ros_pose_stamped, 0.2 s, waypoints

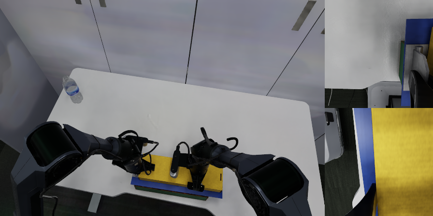R 273 -88 107, -2 -1 -100, 100 2 -2, 91. L 250 129 104, 6 1 -100, 5 -100 -1, 3. Camera 17 -16 958, 51 10 -85, 19 -98 0
right_pose: {position: {x: 0.2730, y: -0.0876, z: 0.1067}, orientation: {x: -0.700, y: -0.714, z: 0.009, w: 0.004}}
right_gripper: {position: 0.0906}
left_pose: {position: {x: 0.2495, y: 0.1286, z: 0.1044}, orientation: {x: -0.999, y: -0.023, z: -0.028, w: 0.005}}
left_gripper: {position: 0.0029}

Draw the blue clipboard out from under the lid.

right_pose: {position: {x: 0.2562, y: -0.0745, z: 0.1067}, orientation: {x: -0.699, y: -0.715, z: -0.004, w: 0.004}}
right_gripper: {position: 0.0782}
left_pose: {position: {x: 0.2366, y: 0.1424, z: 0.1064}, orientation: {x: -0.999, y: -0.021, z: -0.047, w: 0.000}}
left_gripper: {position: 0.0000}
